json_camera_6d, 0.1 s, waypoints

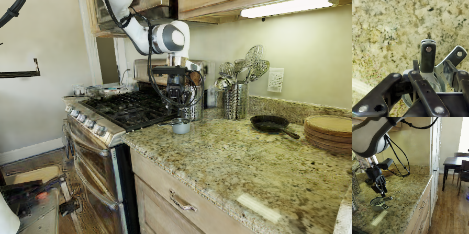R -6 -18 814, -6 99 11, -91 -10 41, 39. Camera 341, -4 -95 -32
{"arm": {"position": [-0.006, -0.018, 0.814], "rotation": [-0.419, 0.074, -0.905, -0.906, -0.100, 0.411], "gripper": 0.039}}

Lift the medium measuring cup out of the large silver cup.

{"arm": {"position": [-0.013, 0.024, 0.812], "rotation": [-0.431, 0.070, -0.899, -0.900, -0.102, 0.424], "gripper": 0.039}}
